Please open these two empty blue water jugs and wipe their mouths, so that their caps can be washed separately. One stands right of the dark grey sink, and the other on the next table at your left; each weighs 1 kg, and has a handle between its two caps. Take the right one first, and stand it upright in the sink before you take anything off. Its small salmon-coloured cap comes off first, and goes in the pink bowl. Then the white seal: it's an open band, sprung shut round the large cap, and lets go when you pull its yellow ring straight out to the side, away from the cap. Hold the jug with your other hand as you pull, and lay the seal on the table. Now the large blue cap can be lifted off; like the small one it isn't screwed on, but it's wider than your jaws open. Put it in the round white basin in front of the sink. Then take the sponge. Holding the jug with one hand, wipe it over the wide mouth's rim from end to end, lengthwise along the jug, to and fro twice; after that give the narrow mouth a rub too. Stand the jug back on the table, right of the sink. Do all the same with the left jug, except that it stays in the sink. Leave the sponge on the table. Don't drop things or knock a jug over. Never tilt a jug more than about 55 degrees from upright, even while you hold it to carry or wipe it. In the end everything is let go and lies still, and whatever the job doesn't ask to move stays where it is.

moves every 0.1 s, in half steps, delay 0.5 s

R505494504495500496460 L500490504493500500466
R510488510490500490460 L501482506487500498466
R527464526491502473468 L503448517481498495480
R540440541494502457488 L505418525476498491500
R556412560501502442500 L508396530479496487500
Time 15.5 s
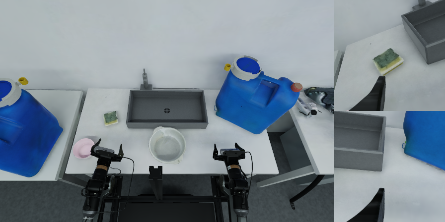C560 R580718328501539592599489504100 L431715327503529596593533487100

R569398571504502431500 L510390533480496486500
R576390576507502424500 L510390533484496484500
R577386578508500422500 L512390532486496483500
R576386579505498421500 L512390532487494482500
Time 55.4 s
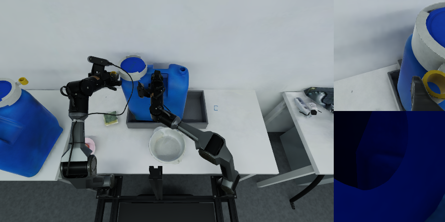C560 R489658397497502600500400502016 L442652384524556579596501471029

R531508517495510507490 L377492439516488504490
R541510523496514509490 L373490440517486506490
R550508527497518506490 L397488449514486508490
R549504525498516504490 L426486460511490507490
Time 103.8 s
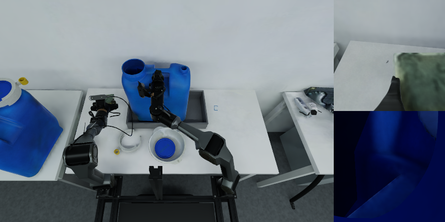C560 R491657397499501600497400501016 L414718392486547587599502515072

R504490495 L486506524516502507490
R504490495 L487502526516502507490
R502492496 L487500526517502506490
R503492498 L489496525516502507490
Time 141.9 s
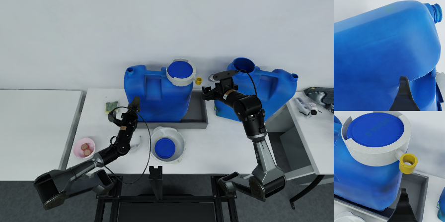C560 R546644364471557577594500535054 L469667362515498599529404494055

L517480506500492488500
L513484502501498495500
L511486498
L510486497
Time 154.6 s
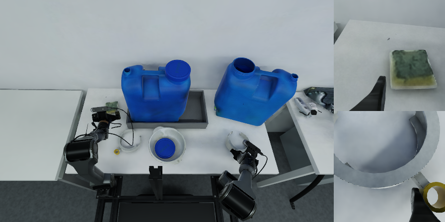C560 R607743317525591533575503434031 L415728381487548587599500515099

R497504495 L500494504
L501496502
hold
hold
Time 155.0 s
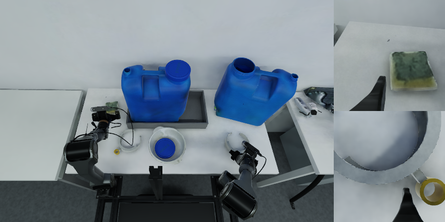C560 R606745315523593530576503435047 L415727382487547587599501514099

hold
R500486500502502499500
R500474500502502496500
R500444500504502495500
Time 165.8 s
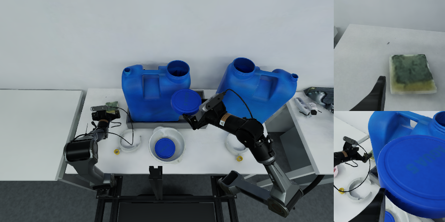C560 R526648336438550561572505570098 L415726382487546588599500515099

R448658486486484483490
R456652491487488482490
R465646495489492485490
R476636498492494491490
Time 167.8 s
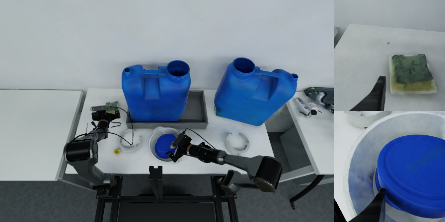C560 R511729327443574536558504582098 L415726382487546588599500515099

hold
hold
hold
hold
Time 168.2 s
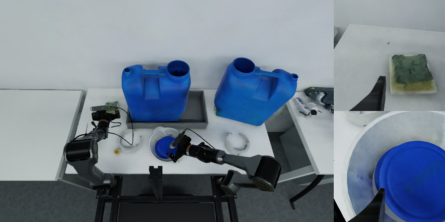C560 R511730327444575536558504582099 L415726382487546588599500515099

hold
R502492499495500496500 L498506508503500501500
R502482499492500491500 L497514515505500501500
R502458499486500480500 L494534538513500502500
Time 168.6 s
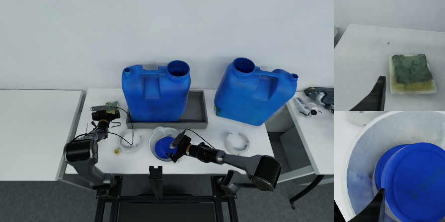C560 R511731327444575536558504582099 L415726382487546588599500515099

R500434500481500472500 L493548555520500502500
R504418500477500465500 L489554569528500505500
R511414498474502459500 L486552575531498505500
R528418512493510476500 L486546568526498506500
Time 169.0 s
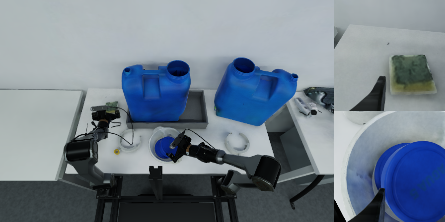C560 R511731327445576535558504582099 L415726383487545588599500514099

R546426527512516493500 L488542560518498503500
R557432543532522516500 L493534543511500503500
R560428555546526531500 L496528533
R559428570552528542500 L498522520
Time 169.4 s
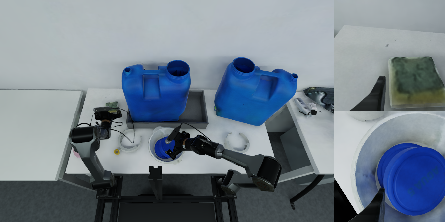C560 R510721327457587526558504581099 L414736390487537592599500514099

R555422584553530548500 L498516513
R550412587554526550500 L500510507
R546406584554524550500 L501502506
R543398582556518549500 L501500506
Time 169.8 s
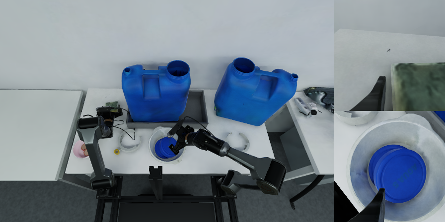C560 R516710331462586534564498577099 L412744399486529595599499514099

R542392580556516549500 L501498506
R539380588557510546500 L501498506501500502477
R539372595558508545500 L500498504501500502477
R532370604552496542500 L500500504501498502480
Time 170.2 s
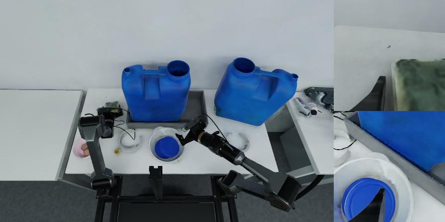C560 R525700343451562562576496564099 L412747400486529595599499514099

R528370609549486536500 L499500503500498500491
R513370603542466533500 L499500503500500500488
R496378593538448526500 L500500500500500500490
R473408564527438519500 L500500500500500500491
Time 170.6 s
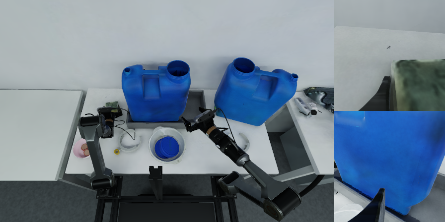C560 R532684358447527580583499555099 L412747400486528595599500514084

R454438540518436511500 L500500500500500500491
R457464518509448504500
R467476507507462500500
R485486502504480500500
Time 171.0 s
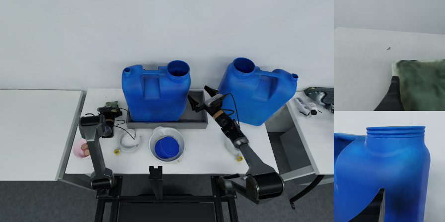C560 R537665378439495579579502561099 L412747401486528595599500515072

R496490500504492500500
R502492499
R503492501
R503490501
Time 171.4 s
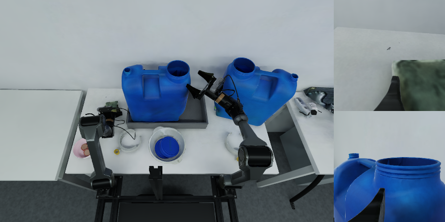C560 R531656386418483555556501583099 L412747401486528595599500515072

R503492501
R503492501
R503496501
hold
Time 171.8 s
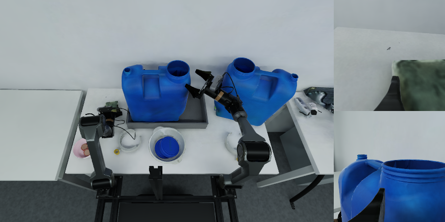C560 R529656387415482550551500586099 L412747401486528595599500515072

hold
hold
R490498503 L500488496
R480496509 L500474493
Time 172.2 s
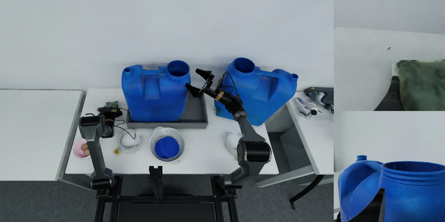C560 R529655387415482550551499586099 L412747401486528595599500515072

R461494520 L503438485
R444494530498500501500 L504408475497500499490
R448496530 L508386449491500501490
R459496526 L512382428487500501490
R473498520 L514384409484500500490
R480500516 L518386399484500500490
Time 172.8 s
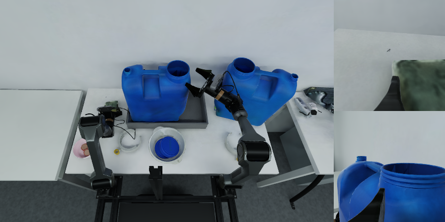C560 R529654387415482550551498586099 L412745401486527595599500515072

R486500512 L520386394488500500490
R489502509 L520386391491500501490
R489502504 L521380393496502500490
R489502504 L522376397498502501490
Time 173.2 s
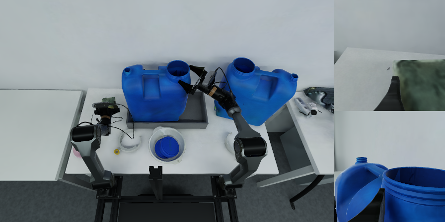C560 R521653391414482549550498587099 L413725394485529595599501515072

R489502504 L533370409500506500490
R488502503 L543360422501510502490
R489504502 L564356435501520502490
R495504503 L578358443501526502490
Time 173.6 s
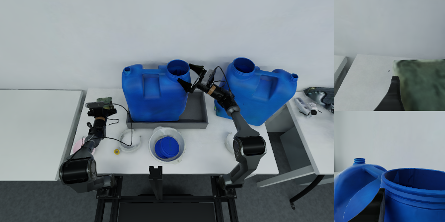C560 R520653392415482549551498586099 L416703378485532594599503515072

R496504500498498501480 L600368461500536500490
R497504499497498499480 L612376474499540498490
R497502499497498499481 L623384496497542499490
R496502498 L628390514497542499490
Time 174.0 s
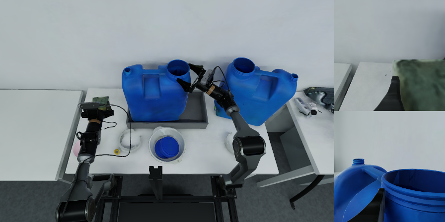C560 R520653393415482550551498586100 L421680365488530595599504511072

R496504498 L628400537495540499490
R496502498 L626410550496536500490
L624434558496534500490
R497502499 L627458563496532500490
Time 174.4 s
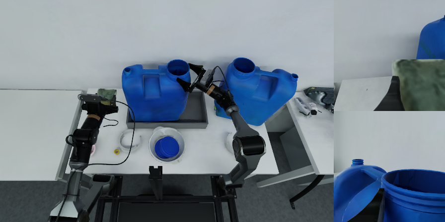C560 R519653393416481550552498586100 L438655360508527596600504491072

L621488569496530500490
R498502497 L617506574497526499490
R499502498 L611518579498524497490
L611518584501522495490
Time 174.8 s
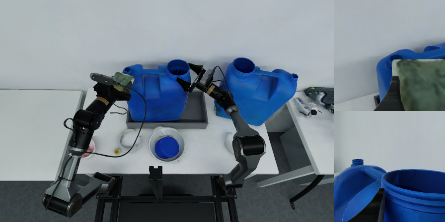C560 R519653393416482550552499586100 L459637366529526592595503469072

L602512580505520493490
L594508575508518491490
L569504555508512493490
L549498536508508493490
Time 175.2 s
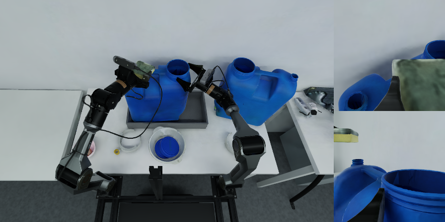C560 R519653393416482550551498586100 L479635379544529585589503454072

L526492517504504495490
L512488505504502495490
L504488500
L501488497
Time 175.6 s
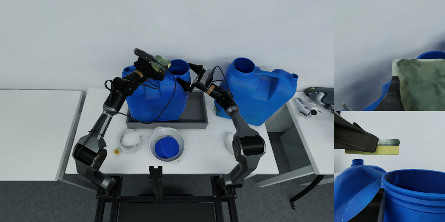C560 R519653393416482550551498586100 L495640393554527580583501444072

L501490497
L501492497
L501492497
L501492497
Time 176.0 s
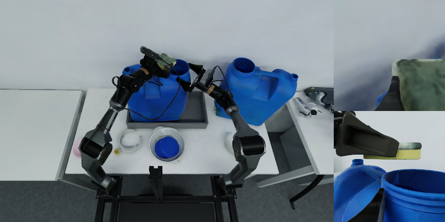C560 R519653393416482550551498586100 L500641397556525579582500442072

L501494497
L499496498
hold
hold
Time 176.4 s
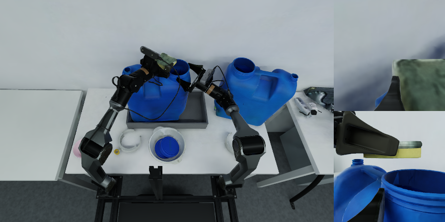C560 R519653393416482550551498586100 L500640397556524579582500442072

L500504500
L502510499
L504522500
L508532498
L507532496
L505528497
L503516494502500499490
L504508491503500498490
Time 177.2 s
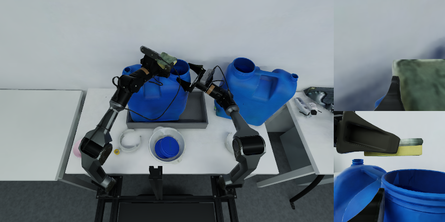C560 R519653393416482550551499586100 L500640397556523579582500442072

L516506488503500498490
L528506488503500498490
L547504494
L557502499502500499490
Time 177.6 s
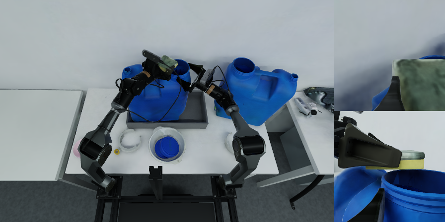C560 R519653393416482550551499586100 L501644397556523579582500442072

L573504506503498501490
L583508512
L581508516503498505490
L573510518502498508490
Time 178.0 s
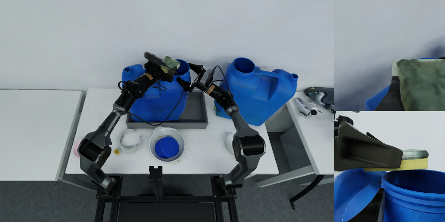C560 R519653393416482550551499586100 L505644395557519580581499442072

L557516518497496511490
L545518518495496512490
L526522517491496512490
L513522518491496512490
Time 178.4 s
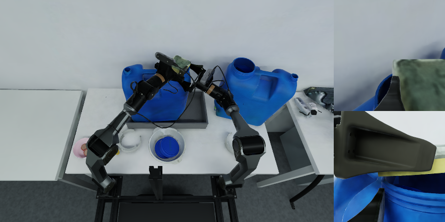C560 R519653393416482550551499586100 L517642395558516580581500441072

L501522518491496512490
L496522516490498510490
L482522517488498511490
L471522517484498512490
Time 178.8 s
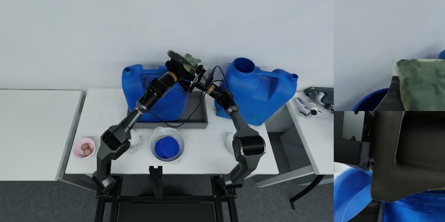C560 R519653393416482550551499586100 L528642397557517580581504441072

L450520517484498512490
L433520516484498512490
L420520509486498508490
L408514500490498506490
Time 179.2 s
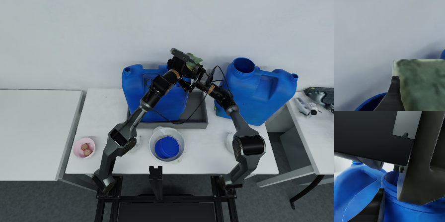C560 R519653393416482550551499586100 L529642399556521580581505442072

L408508493496498498490
L408510493500498496490
L425512490505498493490
L437512488505498493490
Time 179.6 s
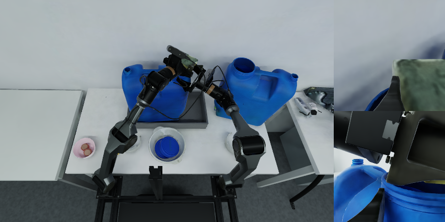C560 R519653393416482550551499586100 L523644401555529578581504441072

L459512485507498492490
L473510486506498494490
L484510488504498495490
L491508492504498495490
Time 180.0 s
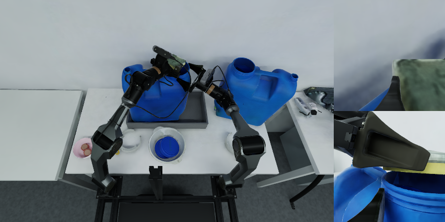C560 R519653393416482550551499586100 L509644399556530578581502441072

L506508494
L520506495504498495490
L542502497
L557504499503500501490
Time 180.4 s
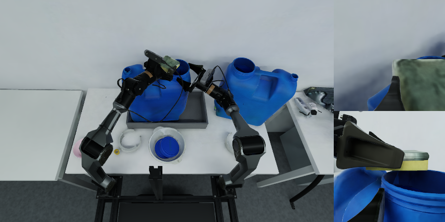C560 R519653393416482550551499586100 L503644396557523579581500441072

L573506506
L583510512502498503490
L581512516501498506490
L574516515501496509490
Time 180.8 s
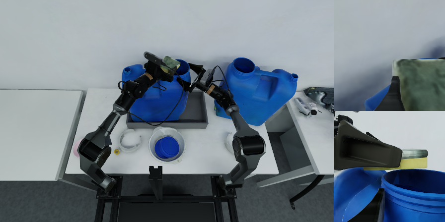C560 R519653393416482550551499586100 L505643395557519580581499442072

L557518518497496511490
L545518518495496512490
L524520518493496511490
L513520518491496512490
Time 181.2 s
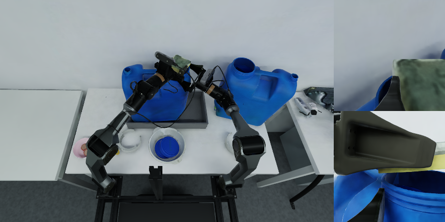C560 R519653393416482550551499586100 L517642395558516580581501441072

L501522518491496512490
L495522519488498511490
L482522517486498512490
L472524519484498512490
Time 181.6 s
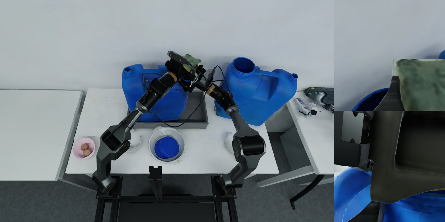C560 R519653393416482550551499586100 L528642397557517580581504441072

L450522517484498512490
L435520515484498512490
L420520509486498508490
L408514500491498505490
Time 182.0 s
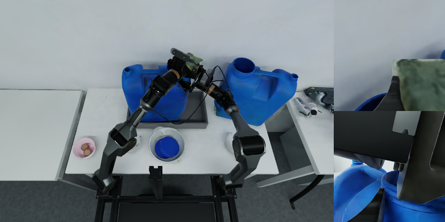C560 R519653393416482550551499586100 L529642399556521580581505442072

L405508492496498498490
L408510493500498496490
L425512490503498494490
L437512488505498493490
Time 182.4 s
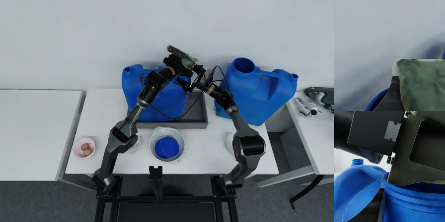C560 R519653393416482550551499586100 L523644401555529578581504441072

L457512486507498492490
L471512487508498493490
L483510491
L489508497
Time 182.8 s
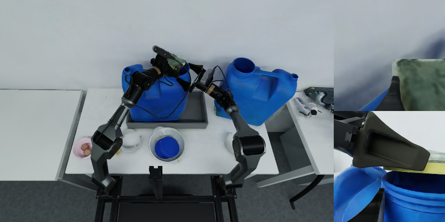C560 R519653393416482550551499586100 L509644399556530578581502441072

L491508501
L491508501
L491510501
L492510502
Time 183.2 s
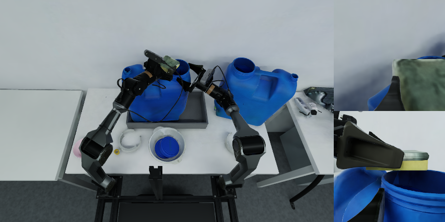C560 R519653393416482550551499586100 L503644396557523579581500441072

L492508502
L495508503
L495508503
L497508502
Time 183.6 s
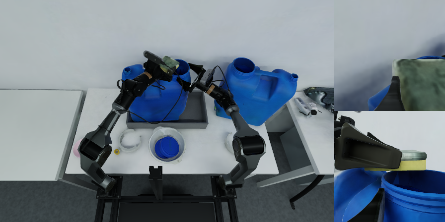C560 R519653393416482550551499586100 L503644396557522579581501441072

L498506501
L498506501
L499504503
hold
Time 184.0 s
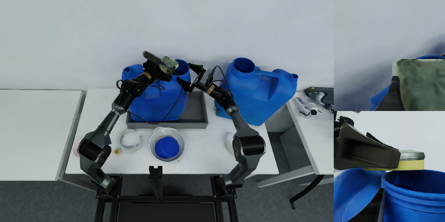C560 R519653393416482550551499586100 L502644396557522579581500442072

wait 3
L502490499
L502478499
L485468497498496501490
L468462497499490498490
L430472499497478499490
L400480495497470499490
